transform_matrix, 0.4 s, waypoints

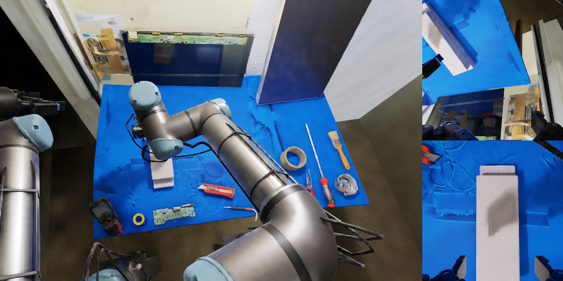R 451 39 134, 6 0 -100, 3 100 0, 88. L 518 302 335, 45 -48 -76, 54 82 -19, 87. Camera 82 -8 983, 36 -15 -92, -19 -98 9
right matrix: -0.998 0.030 0.058 0.451 0.030 1.000 -0.004 0.039 -0.058 -0.002 -0.998 0.134; gripper: 0.088
left matrix: -0.709 0.544 0.448 0.518 0.324 0.816 -0.478 0.302 -0.626 -0.194 -0.755 0.335; gripper: 0.087

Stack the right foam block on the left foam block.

done
